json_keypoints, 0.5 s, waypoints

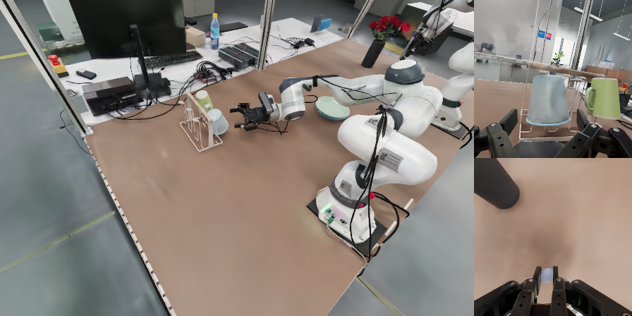R 424 -995 82, 26 24 -94, 23 -96 -17, 20. L 559 610 113, 40 92 -2, 90 -39 20, 88. Camera -52 1145 760, 47 -46 -75, -63 -77 8
{"right": {"points": [392.3, -1023.3, 193.8, 419.2, -975.9, 85.1, 428.5, -1014.1, 78.1]}, "left": {"points": [510.7, 500.3, 114.8, 607.7, 588.9, 123.3, 510.3, 631.4, 102.1]}}

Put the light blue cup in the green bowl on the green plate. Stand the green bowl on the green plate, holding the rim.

{"right": {"points": [429.3, -965.0, 129.0, 477.5, -902.0, 38.4, 491.6, -916.2, 38.2]}, "left": {"points": [511.1, 500.4, 113.7, 607.7, 589.4, 122.3, 510.3, 631.5, 101.6]}}
